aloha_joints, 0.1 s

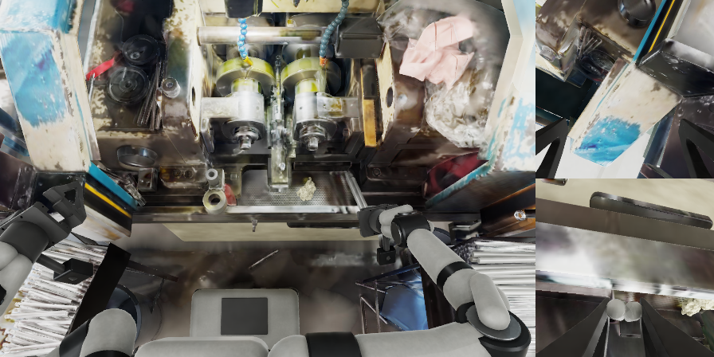R joints -65 77 -94 -96 -97 -22 0, 340 -368 91, 35 8 -93, -19 98 1, 24. L joints 44 71 127 -140 29 -36 -90, 276 255 472, 77 1 -63, -35 84 -41, 89. Camera 104 -97 1080, 33 0 -94, 0 -100 0
[0.760, 1.238, 2.208, -2.450, 0.513, -0.637, -1.574, 0.99, -1.138, 1.350, -1.647, -1.683, -1.694, -0.385, -0.005, 0.26]

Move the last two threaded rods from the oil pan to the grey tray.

[0.760, 1.238, 2.208, -2.450, 0.513, -0.637, -1.574, 0.99, -1.142, 1.350, -1.646, -1.686, -1.694, -0.384, -0.008, 0.00]
